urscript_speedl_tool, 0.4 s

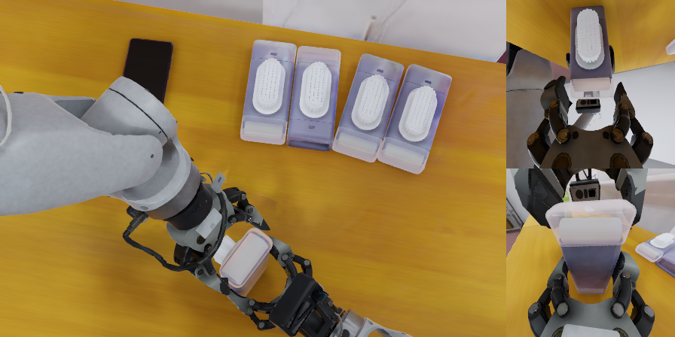R -14 777 129, -80 0 60, 60 0 80, 82. L -15 713 131, 47 82 -32, 61 -4 79, 81. Camera 882, 0 95 33, 100 0 0

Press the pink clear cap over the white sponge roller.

speedl(in_tool([0.000, 0.000, 0.000, 0.00, 0.00, 0.00]), a=5) # right
rq_move(167) # right
speedl(in_tool([0.011, -0.003, 0.019, 0.06, -0.16, -0.05]), a=5) # left
rq_move(168) # left
